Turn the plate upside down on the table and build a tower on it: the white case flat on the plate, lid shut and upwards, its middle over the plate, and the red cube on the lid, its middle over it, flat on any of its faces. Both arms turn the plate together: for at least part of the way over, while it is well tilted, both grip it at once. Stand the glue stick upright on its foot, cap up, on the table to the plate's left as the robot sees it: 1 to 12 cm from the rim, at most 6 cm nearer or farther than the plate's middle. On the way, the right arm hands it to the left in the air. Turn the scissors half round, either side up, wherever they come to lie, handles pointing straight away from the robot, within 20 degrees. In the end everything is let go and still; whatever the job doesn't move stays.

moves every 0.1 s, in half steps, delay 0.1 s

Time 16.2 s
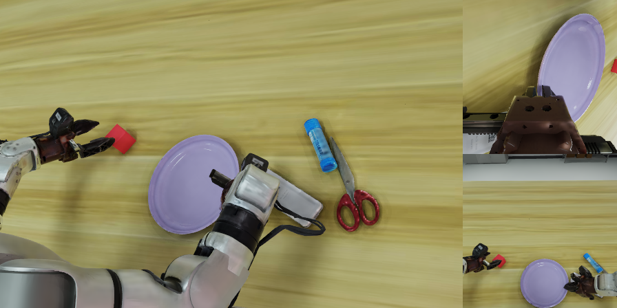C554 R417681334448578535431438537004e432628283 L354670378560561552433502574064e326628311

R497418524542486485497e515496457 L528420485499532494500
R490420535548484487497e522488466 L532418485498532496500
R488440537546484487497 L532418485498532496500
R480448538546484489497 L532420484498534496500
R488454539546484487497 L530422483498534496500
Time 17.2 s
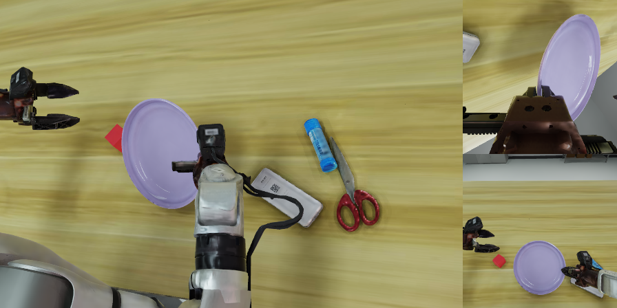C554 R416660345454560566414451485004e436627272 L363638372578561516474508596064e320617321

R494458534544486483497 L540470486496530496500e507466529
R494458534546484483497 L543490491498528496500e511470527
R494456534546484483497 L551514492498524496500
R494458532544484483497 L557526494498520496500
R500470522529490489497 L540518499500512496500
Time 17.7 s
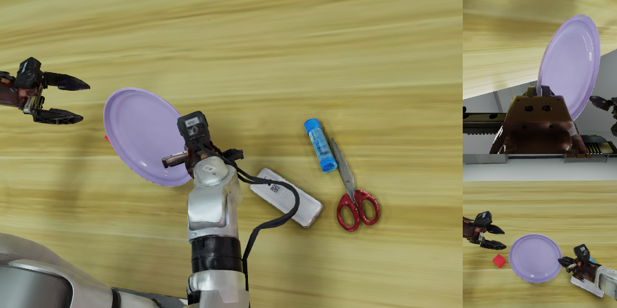C554 R414651352453541578412472461004e436627271 L373637368580559496496512599064e323612327

R498474518523492493497 L532514504
R498480514519494494497 L532512506
R498480514519494494497 L536514504
R499484510515496496497 L523504507e507492507
R501486508510498499497 L519500506e503490508
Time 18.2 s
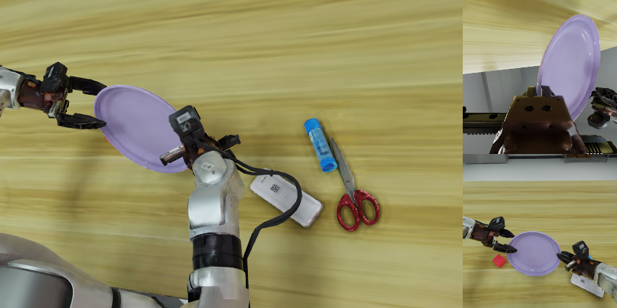C554 R413648355451534580413482455004e436627272 L379642367580559494498513599064e327614328

R501488506508498499497 L522498502
R501490506506498501497 L526500503
R499490506506498499497 L524498505
R499490506 L521496506
R500490504506498499497 L520496504
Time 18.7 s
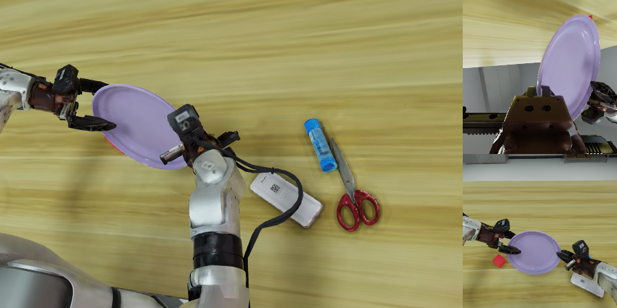C554 R413647355450532581413484453004e436627272 L382644367580560494498513599064e328614328

R501490506506498501497 L519496506
R502490504 L515492506
R502494504 L511492507
R500492504 L507488507
R502494502 L507488507
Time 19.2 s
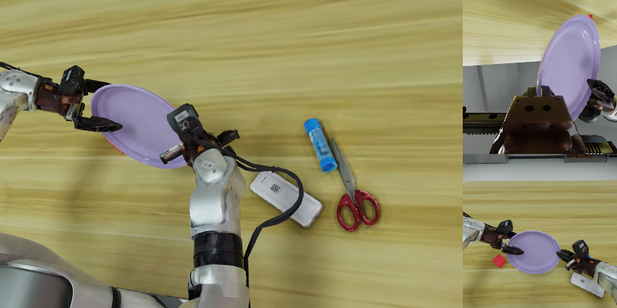C554 R413647356450531581414485452004e436627273 L384645367580559494498513599064e329614329

R502494502 L507486507
R502496502 L507486507
L506490505
L502494502
L502496502
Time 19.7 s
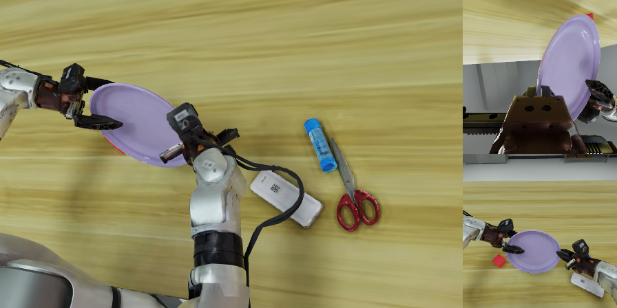C554 R413646356449530581414485452004e436627273 L385645367581559494498512599064e330614329

L502496502
hold
hold
hold
hold
L500498496500498500460
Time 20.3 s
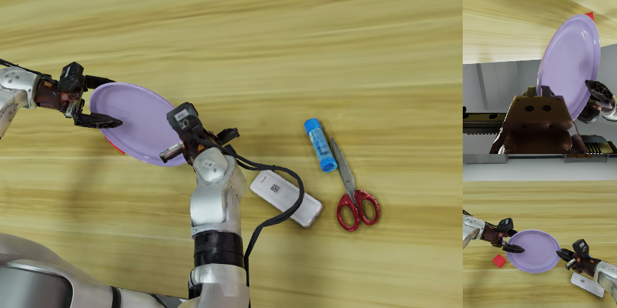C554 R413646356450530581414485452004e436627273 L385644368581558495498511599064e330614329

L503496494498494500460
L503496494498496500460
L500498498498496502469
L498500500500498500481
R496500498 L497502506502496502491
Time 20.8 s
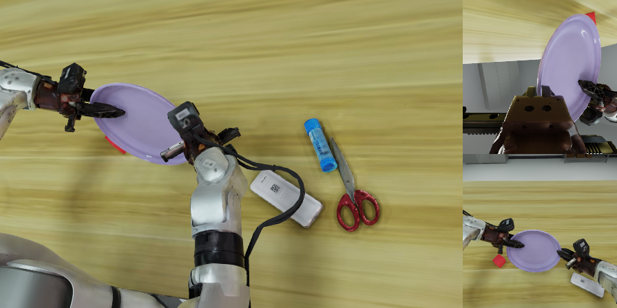C554 R414646356450530581413486452004e436627273 L385643366581558494498513599010e329614328

R494500497512498497497 L496500504514496500491
R494500495523498495497 L494498501525496497491
R494500495537500492497 L496492500539496492491
R494498495546500489497 L496488500547496491491
R494498495552500488497 L496486498551498490491
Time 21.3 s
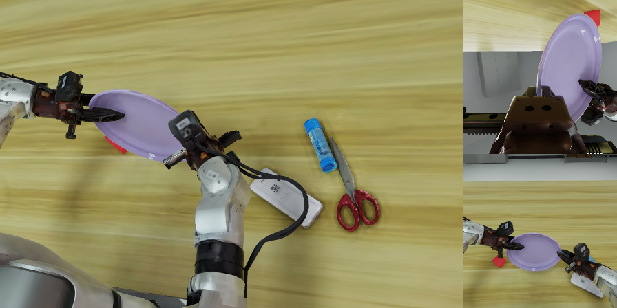C554 R414647356451520585413494451004e433629271 L385643365583556503497499600010e326617324

R496498496552498486497 L498486498553498490491
R496500496552498486497 L498486496551498490491
R497500494550498486497 L499486494551498490491
R495502491550500488497 L497490492551498490491
R495506489550500488497 L497492490551500490491
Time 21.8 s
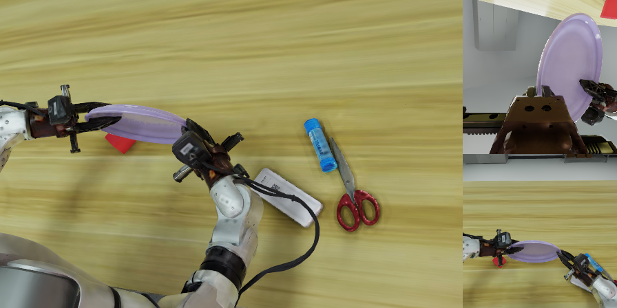C554 R414646356451489586414521454004e425632278 L384642363587542524494460592010e320623315

R495508489531500491497 L497494494533500494491
R498510486513502493497 L499498494516502498491
R498510486 L500502496
R497508494
R496510496
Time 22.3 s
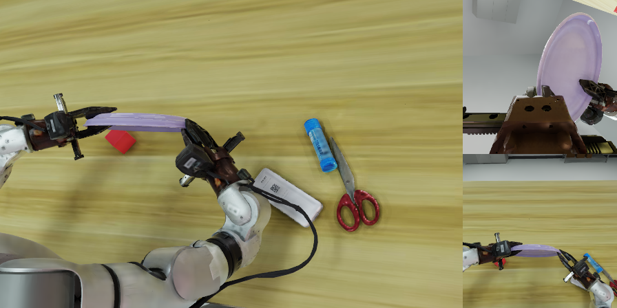C554 R414645355451477584415531458004e422632289 L384641362589536529494447585010e318624311

R494510495
R496508498
R496506498
R496504500
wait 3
R500502496500500500540
R503502494500500500540
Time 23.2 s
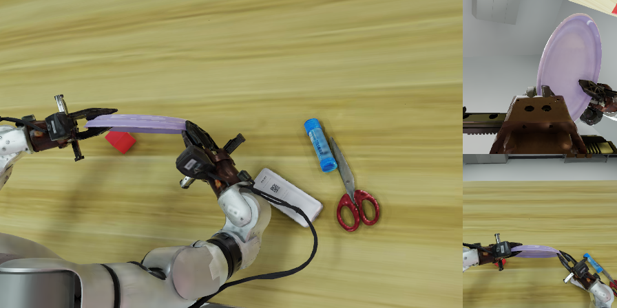C554 R413646354450478584415531458008e423632288 L384641363588536531492447584010e318624311

R521506478487500494540 L503502490
R536508466473498487535 L506504487498506502491
R537502460466492482522 L506508487504504500491
R527496471468490484509 L506512487510504501491
R540500468468496484500 L504522484522502504491
